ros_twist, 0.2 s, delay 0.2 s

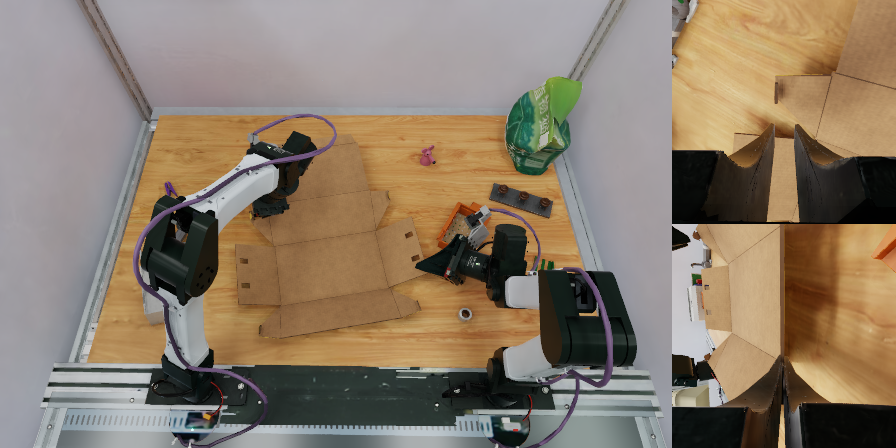R 257 -165 48, 50 77 -39, 8 -50 -86, 3. L 365 206 89, 34 45 -83, 34 -88 -34, 14. Camera -162 10 956, 50 2 -87, 1 -100 -1

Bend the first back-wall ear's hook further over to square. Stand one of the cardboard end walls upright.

right_twist: {linear: {x: 0.000, y: 0.000, z: 0.000}, angular: {x: 0.00, y: 0.00, z: 0.00}}
right_gripper: {position: 0.000}
left_twist: {linear: {x: -0.048, y: 0.015, z: 0.037}, angular: {x: -0.47, y: 0.46, z: -0.06}}
left_gripper: {position: 0.014}
